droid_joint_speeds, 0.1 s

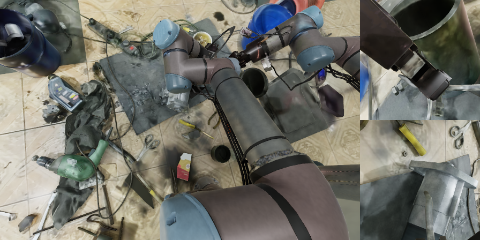R joints 82 -83 107 -104 -45 -12, 517 44 221, -2 71 -70, 1 70 71, 14. L joints 82 -76 106 -128 -134 -54, 555 74 203, 0 -70 -71, -68 52 -52, 10. Camera 246 367 781, 17 -16 -97, -25 -96 11

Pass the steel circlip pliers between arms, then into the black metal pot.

[0.00, 0.00, 0.00, 0.00, 0.01, 0.00, 1.00, 0.04, 0.01, -0.02, 0.04, -0.07, 0.04, 0.68]
